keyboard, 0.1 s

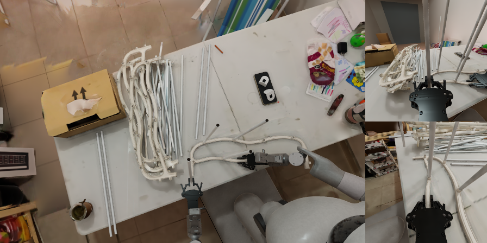R 284 1216 41, -85 53 -1, 0 1 100, 15. L 38 1077 -50, -6 18 98, 100 -4 7, 10. Camera 1231, 0 98 19, 100 0 0

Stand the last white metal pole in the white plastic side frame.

R> x15 L> d2 f6 w20 i2 x10
